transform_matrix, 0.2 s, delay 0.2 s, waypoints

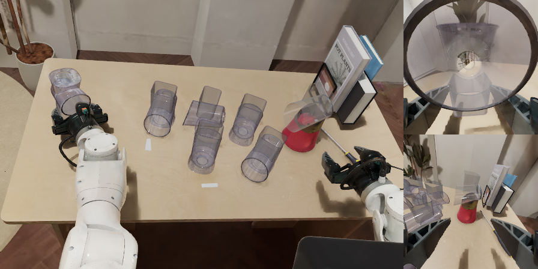R 521 -264 168, 92 12 -37, 20 -96 18, 85. L 664 467 54, 81 53 -26, 52 -85 -9, 70. Camera -27 188 851, 63 -10 -77, 2 -99 14
right matrix: 0.334 0.205 0.920 0.521 0.246 -0.961 0.125 -0.264 0.910 0.185 -0.371 0.168; gripper: 0.085
left matrix: 0.264 0.522 0.811 0.664 0.066 -0.848 0.525 0.467 0.962 -0.086 -0.259 0.054; gripper: 0.070

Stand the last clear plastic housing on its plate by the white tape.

right matrix: 0.335 0.206 0.920 0.521 0.249 -0.961 0.124 -0.264 0.909 0.187 -0.373 0.168
left matrix: 0.348 0.407 0.845 0.633 -0.184 -0.854 0.487 0.415 0.919 -0.325 -0.222 0.116; gripper: 0.029
